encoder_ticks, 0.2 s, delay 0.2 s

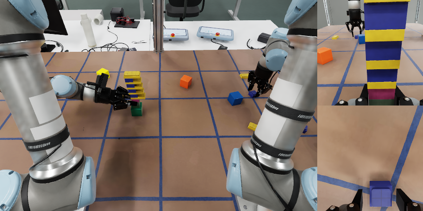R joints 65 -65 108 -135 -90 48, 572 -489 22, 0 0 -100, -95 -31 0, 50. L joints -73 -115 -126 -74 22 139, 459 110 80, 1 -96 -26, -100 -1 -1, 32. Camera -138 6 668, 69 0 -72, -1 -100 -1
2790,1310,3279,516,1029,2589,50,1214,734,609,1207,2298,3625,32

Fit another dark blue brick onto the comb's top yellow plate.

2790,1306,3277,524,1027,2594,0,1214,734,609,1207,2298,3625,0
